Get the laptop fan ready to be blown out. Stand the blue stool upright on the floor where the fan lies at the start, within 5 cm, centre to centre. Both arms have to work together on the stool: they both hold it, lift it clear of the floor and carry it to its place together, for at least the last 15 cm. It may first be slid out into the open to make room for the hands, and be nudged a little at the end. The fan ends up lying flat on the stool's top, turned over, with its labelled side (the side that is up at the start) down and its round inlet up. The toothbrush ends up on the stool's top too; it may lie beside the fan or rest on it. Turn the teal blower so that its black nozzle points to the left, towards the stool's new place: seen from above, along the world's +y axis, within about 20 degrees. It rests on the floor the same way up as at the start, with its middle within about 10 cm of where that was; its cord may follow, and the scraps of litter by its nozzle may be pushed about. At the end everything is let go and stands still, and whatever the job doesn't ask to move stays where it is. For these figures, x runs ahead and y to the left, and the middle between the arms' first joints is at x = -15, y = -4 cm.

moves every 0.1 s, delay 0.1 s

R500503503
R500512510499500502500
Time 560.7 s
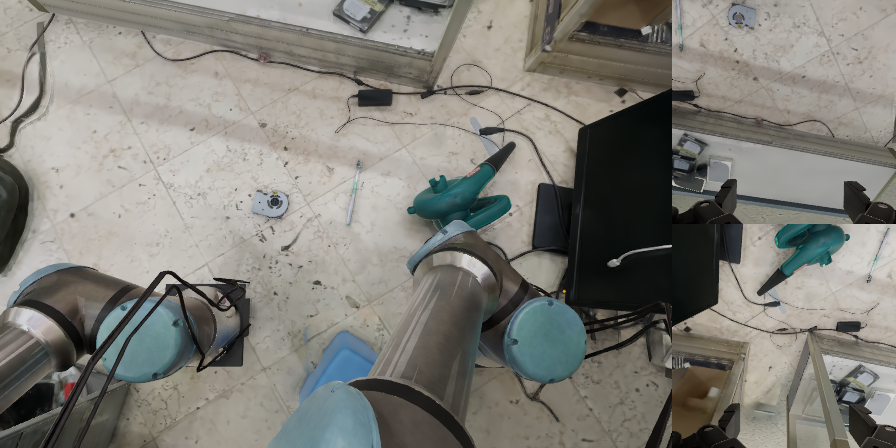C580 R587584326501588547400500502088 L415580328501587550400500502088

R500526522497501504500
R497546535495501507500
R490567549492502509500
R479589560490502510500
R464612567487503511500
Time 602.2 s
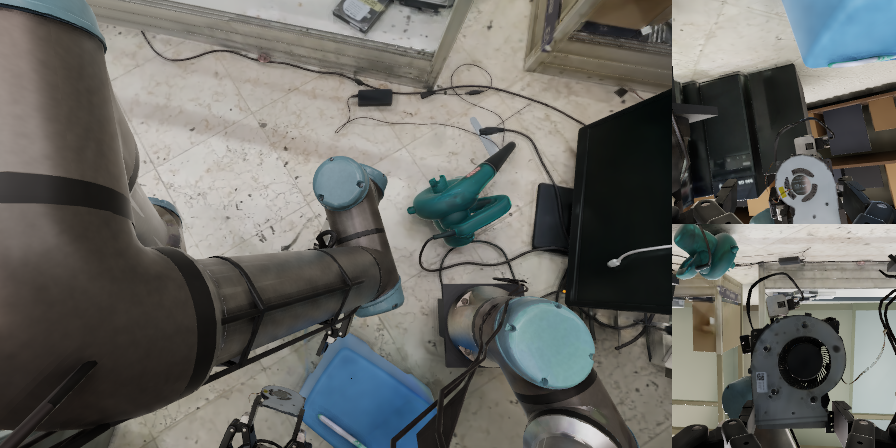C580 R475646208529493595404500529065 L477664228454519413582473450087

L520549582500538460500
L519539568501531469500
L514527548501521480500
L509516529501513488500
L505509515500507494500
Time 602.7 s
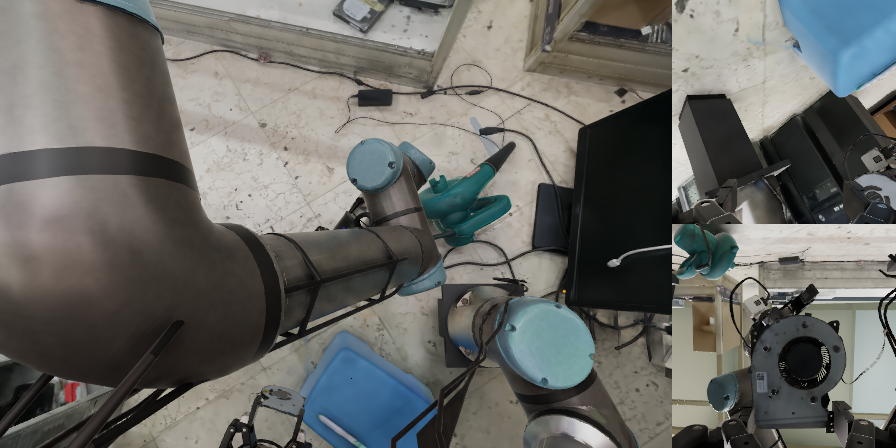C580 R475646208529493595404500529065 L481676248438539432548450428087

L503505507500503497500
L501503503
L501502501
hold
hold
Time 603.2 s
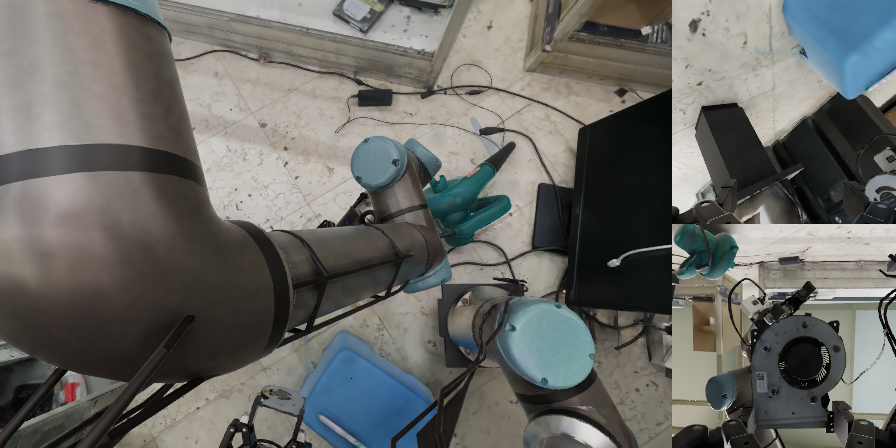C580 R475646208529493595404500529065 L482677250437541434545449426087

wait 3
R504500501500501505490
R515500502501504517490
R529500503502508534490
R541501504503513550490
R548503503505518560490
R548506502505519560490
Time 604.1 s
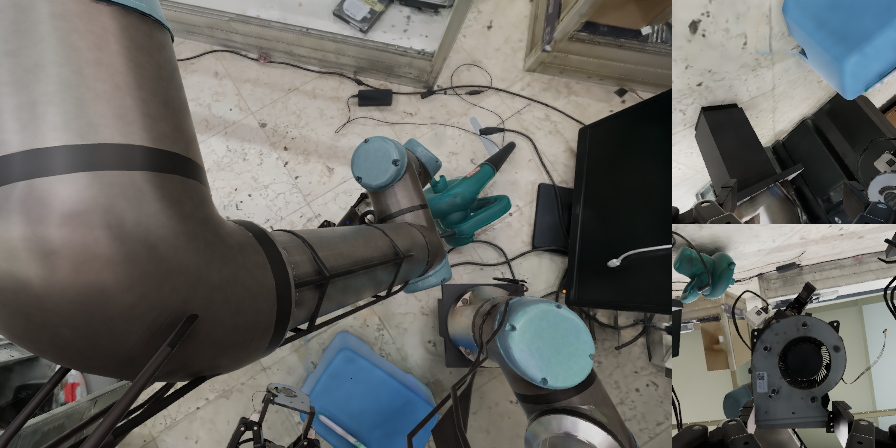C580 R482646209537501593411472536065 L482678250437541434545449427087

R540506500505518551490
R527505499503513535490
R516503499502508522490
R508501499501504511490
R504500500501502506490
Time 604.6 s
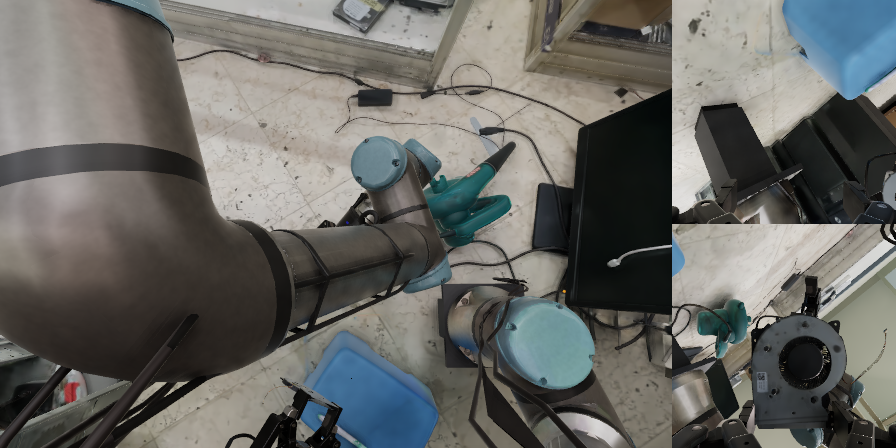C580 R491648209546517587436439546065 L482678250437541434545449427087

R502499500
hold
hold
R501500500500501501490
R503504500500502504490
